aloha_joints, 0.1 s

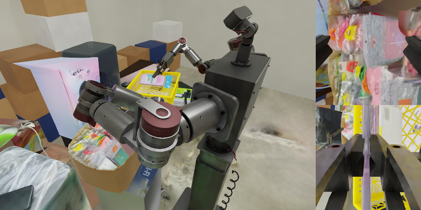R joints 151 -62 -74 -54 70 111 8, 497 -197 168, 9 86 -50, 20 -51 -84, 5. L joints -9 77 32 -124 -42 90 -61, 450 181 41, 72 -2 -69, -68 -19 -71, 81. Camera -179 703 704, 48 -67 -56, -81 -58 0
[-0.160, 1.349, 0.559, -2.173, -0.737, 1.566, -1.056, 0.98, 2.629, -1.090, -1.291, -0.938, 1.216, 1.931, 0.139, 0.06]

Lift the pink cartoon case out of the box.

[-0.149, 1.332, 0.582, -2.155, -0.706, 1.540, -1.046, 0.48, 2.608, -1.095, -1.292, -0.932, 1.214, 1.910, 0.111, 0.00]
